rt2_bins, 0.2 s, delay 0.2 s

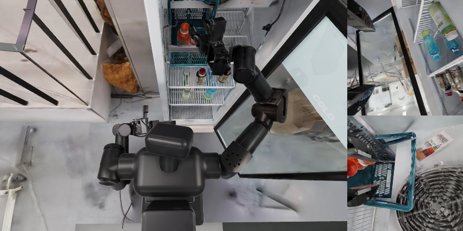R 586 -126 731, 94 25 -22, 25 -97 -1, 53. L 291 -24 225, 19 -93 -31, -26 -35 90, 106. Camera -35 -16 1344, 32 0 -95, -1 -100 0

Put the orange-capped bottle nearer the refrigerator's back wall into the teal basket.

0 111 126 132 128 127 130 127 128 128 128 128 128 128 0
